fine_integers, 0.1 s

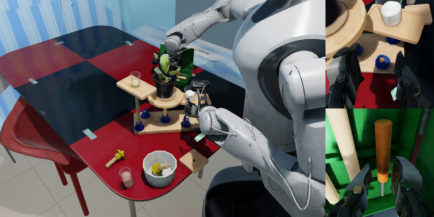R 331 -584 20, -3 -30 -95, -24 -92 29, 27. L 242 -95 159, 28 -87 -40, -96 -24 -15, 45. Camera 308 780 851, 5 -77 -63, -100 -7 0
33084,-58403,2028,28181,-3508,98,2674,24213,-9456,15945,16926,-14658,12500,4498

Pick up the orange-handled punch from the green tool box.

32799,-58443,1824,28221,-3376,-32,0,24832,-9696,20688,16250,-14833,13091,4028
